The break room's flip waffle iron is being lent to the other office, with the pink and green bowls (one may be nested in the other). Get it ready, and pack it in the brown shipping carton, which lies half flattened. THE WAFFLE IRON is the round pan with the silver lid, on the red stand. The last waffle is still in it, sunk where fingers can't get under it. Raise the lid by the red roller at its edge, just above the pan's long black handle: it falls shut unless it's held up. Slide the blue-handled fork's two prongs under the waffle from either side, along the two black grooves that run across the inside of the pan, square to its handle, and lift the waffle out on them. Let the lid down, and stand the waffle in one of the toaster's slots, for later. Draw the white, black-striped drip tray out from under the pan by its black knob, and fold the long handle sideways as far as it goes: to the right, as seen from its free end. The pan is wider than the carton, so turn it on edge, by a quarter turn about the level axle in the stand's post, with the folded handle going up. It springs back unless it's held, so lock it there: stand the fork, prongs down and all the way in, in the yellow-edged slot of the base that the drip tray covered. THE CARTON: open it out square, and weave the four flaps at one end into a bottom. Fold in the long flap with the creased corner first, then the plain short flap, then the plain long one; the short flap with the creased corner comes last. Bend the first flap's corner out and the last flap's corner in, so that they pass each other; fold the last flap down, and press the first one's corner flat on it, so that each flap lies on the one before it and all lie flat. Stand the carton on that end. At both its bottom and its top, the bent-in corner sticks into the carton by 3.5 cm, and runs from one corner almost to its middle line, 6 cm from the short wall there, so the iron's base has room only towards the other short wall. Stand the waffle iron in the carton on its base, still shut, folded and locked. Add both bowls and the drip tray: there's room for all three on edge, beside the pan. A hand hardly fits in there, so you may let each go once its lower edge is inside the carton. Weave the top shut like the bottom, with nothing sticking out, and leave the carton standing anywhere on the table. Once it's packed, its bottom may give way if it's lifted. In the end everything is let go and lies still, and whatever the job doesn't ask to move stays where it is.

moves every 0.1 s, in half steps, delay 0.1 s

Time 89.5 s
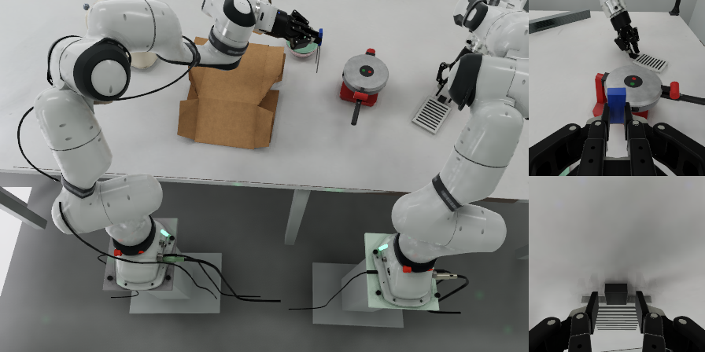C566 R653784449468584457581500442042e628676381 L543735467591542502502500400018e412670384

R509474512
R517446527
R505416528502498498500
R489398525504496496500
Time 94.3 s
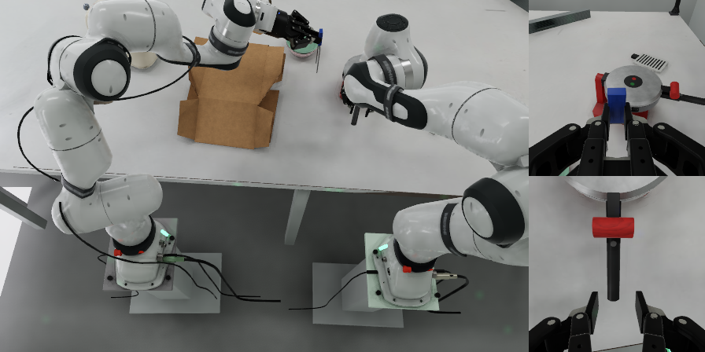C566 R573757416501600499597499474042e610651310 L543735467591542502502500400018e412670384

R488502509
R488502509
R488502509
R488502509
R488502507
R492502506
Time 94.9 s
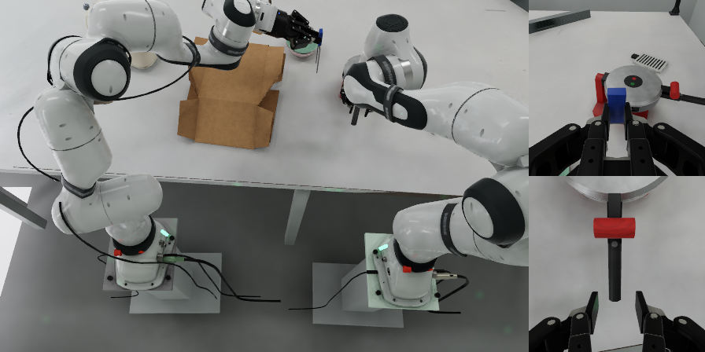C566 R573757416501600500596499473042e610651310 L543735467591542502502500400018e412670384

R494502506
R498502506
R498500506
R498498506
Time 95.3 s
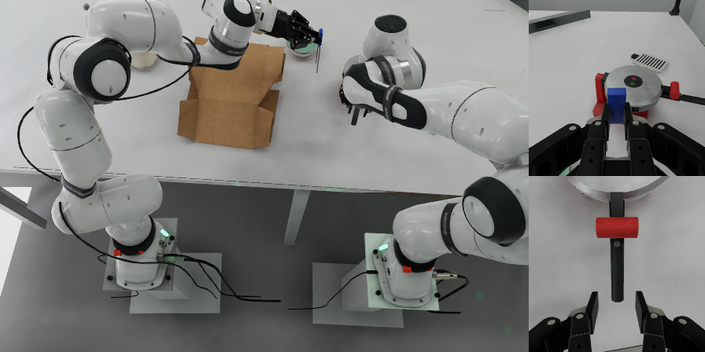C566 R572758416500600500596500472042e610651311 L543735467591542502502500400018e412670384

R498498506
R498496506
R498498506
R496498504
R496498504
R496498504
R498496504
R498496504
R498498504
R498498504
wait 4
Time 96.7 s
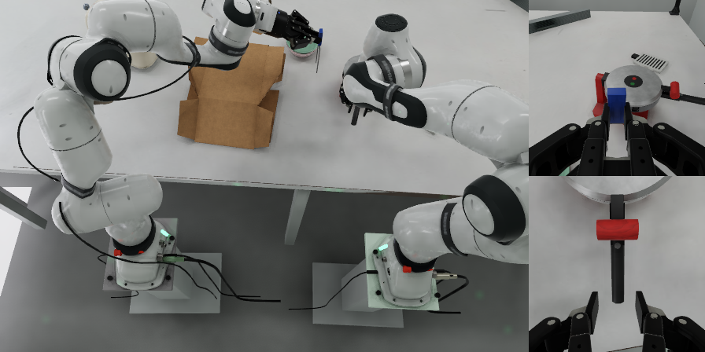C566 R572758417500600500596500472042e610651311 L543735467591542502502500400018e412670384

hold
hold
hold
hold
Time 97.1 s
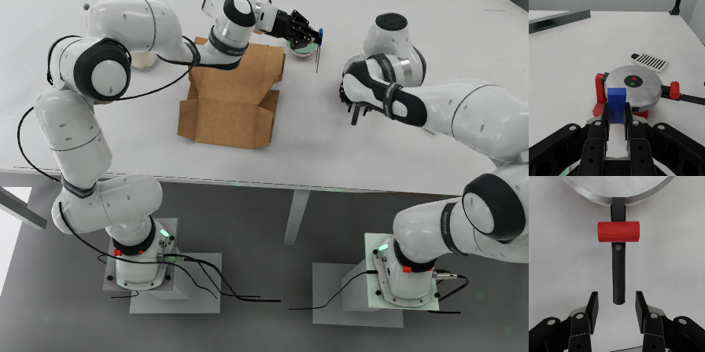C566 R572757417500600500596500472042e610651312 L543735467591542502502500400018e412670384

hold
R500500496
R500500496
R502514494
R506528494500498500500
R506528494
R506534496
R504534498
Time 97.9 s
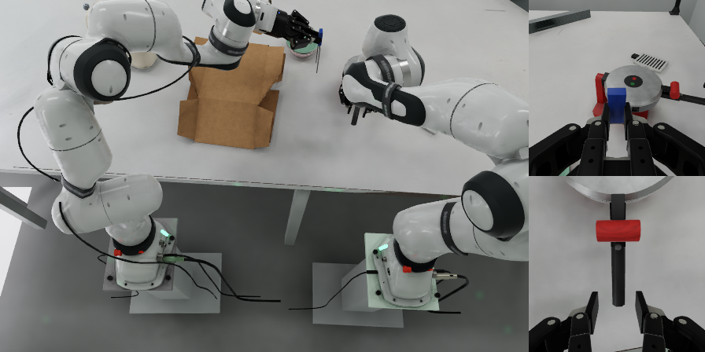C566 R572760417500600499596500472042e610651313 L543735467591542502502500400018e412670384

R504534498
R504526498
R504524498
R504522498
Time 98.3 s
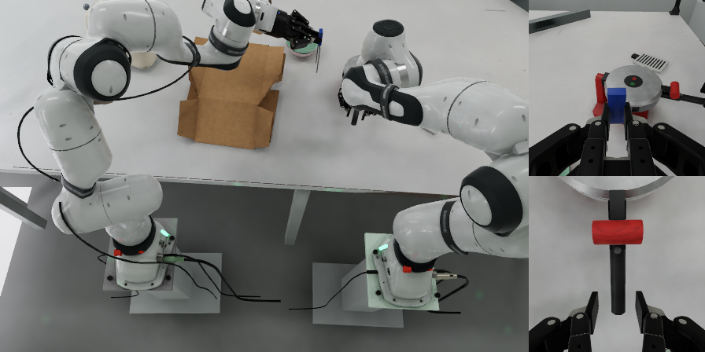C566 R572763417500600498596500472042e610650315 L543735467591542502502500400018e412670384

R504524498
R504526498
R504522496
R502518498
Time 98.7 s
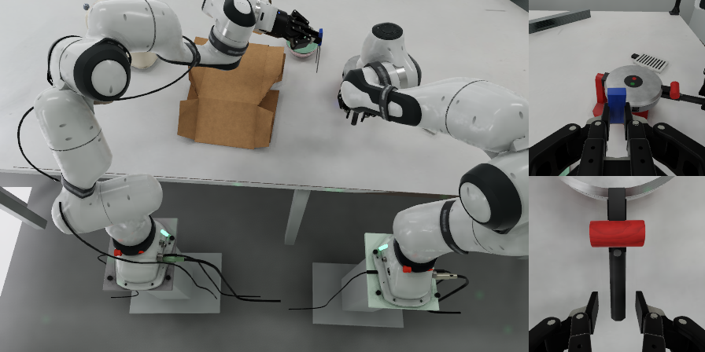C566 R572766417500600498596500472042e609650316 L543735467591542502502500400018e412670384

R502512498
R502508498
R504506498
R504506498
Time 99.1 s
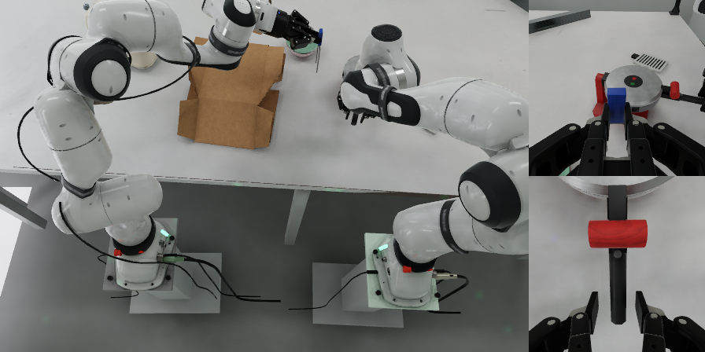C566 R572767417500600498596500472042e609650317 L543735467591542502502500400018e412670384

R504506496
R504504496
R504504498
R502502498
R502502498
R504502498
R504502498
R504502498
R504502498
R504502498
R504502496
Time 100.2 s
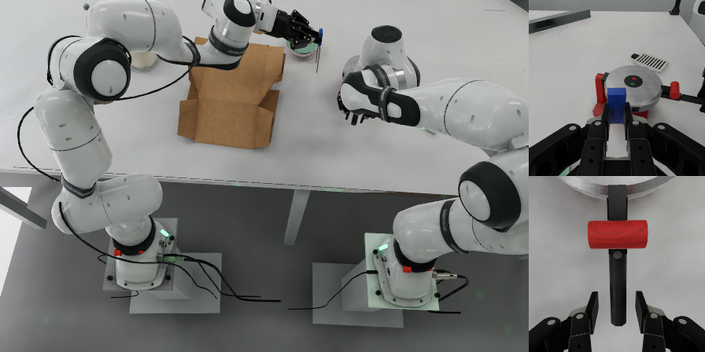C566 R572767417499600499596500472042e609650317 L543735467591542502502500400018e412670384

R504500496
R502498498
R502496498
R502496498
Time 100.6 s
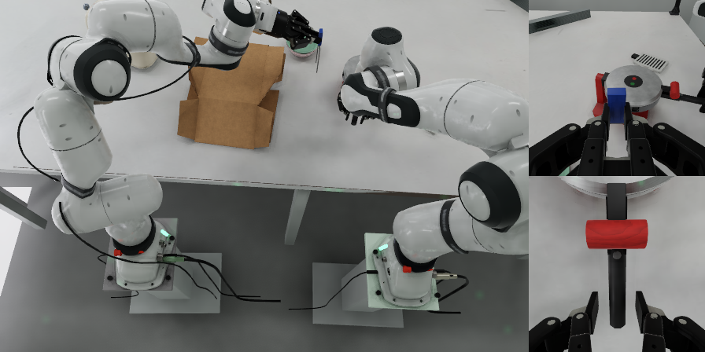C566 R572768417499600499596500473042e609650317 L543735467591542502502500400018e412670384

R502496498
R502496498
R502496498
R502496498
R502496498
R502496498502498500460
R504496498502498500460
R504496498500500500460
R504496498500500500477
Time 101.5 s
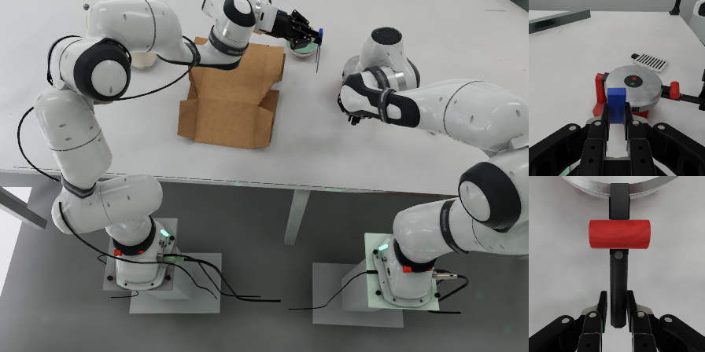C566 R572768417499600500596500474020e609650316 L543735467591542502502500400018e412670384

R504496498500500500484
R504496498500500500484
R504496498500500500484
R504496498
R504496498
R504496498
R504496498
R504496498
R504496498
R510496497500486500490
